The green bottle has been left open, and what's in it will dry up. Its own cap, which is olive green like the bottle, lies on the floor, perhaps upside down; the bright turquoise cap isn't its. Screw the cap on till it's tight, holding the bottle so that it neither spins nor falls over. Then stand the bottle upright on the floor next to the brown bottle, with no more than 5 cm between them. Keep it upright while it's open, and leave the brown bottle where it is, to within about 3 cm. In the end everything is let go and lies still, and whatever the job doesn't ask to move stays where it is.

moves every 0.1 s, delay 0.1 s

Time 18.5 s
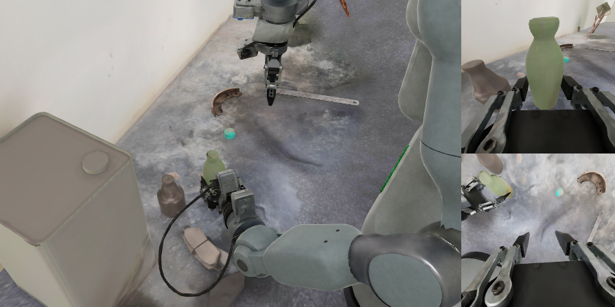C546 R521667458500600499507501600055e569539516 L484704432464528589593500537054e563622322

L489503494501495501490
L490504494501496500490
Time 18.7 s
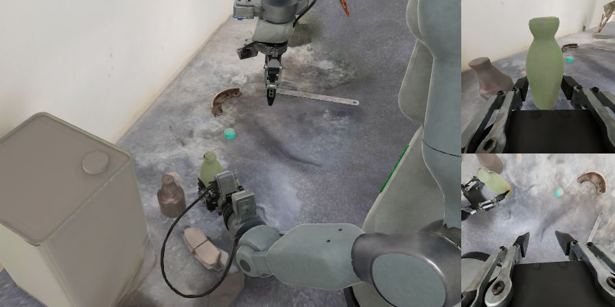C546 R521667458500600499507501600055e569539516 L483705431461527588591500541054e564622323

L490502496500496500490
L492502498
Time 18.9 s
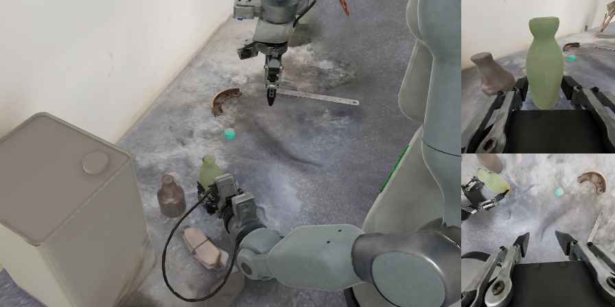C546 R521667458500600499507501600055e569539516 L482706430459527587590500543054e564622324

Re497494497 L494504498
Re497494497 L494505498e490501501
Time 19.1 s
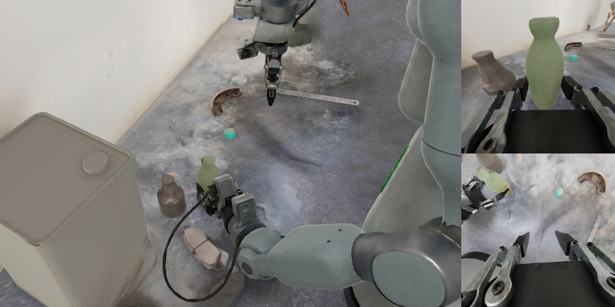C546 R521667458500600499507501600055e569538515 L481707430458528586590500544054e564623324

L495505498e490500501
L496502499
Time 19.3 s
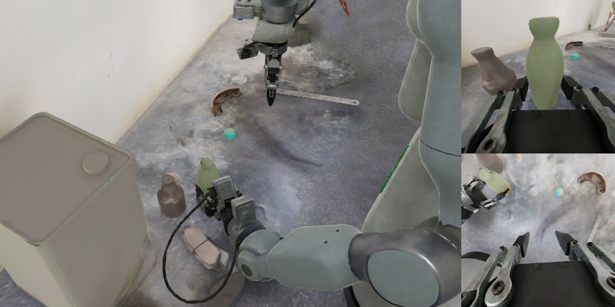C546 R521667458500600499507501600055e568537515 L481708430458527586590500544054e563623325

L496501498
L497501497
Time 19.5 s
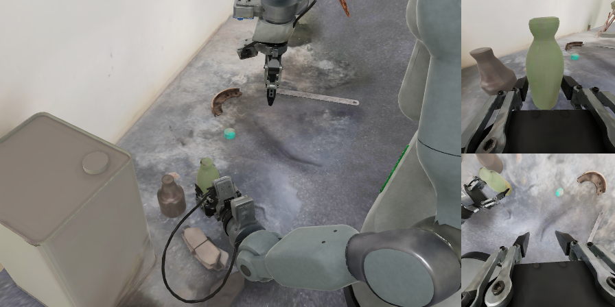C546 R521667458500600499507501600055e568537515 L481708430458527587590500544054e562623325

L497501497
L497501497
L497501498
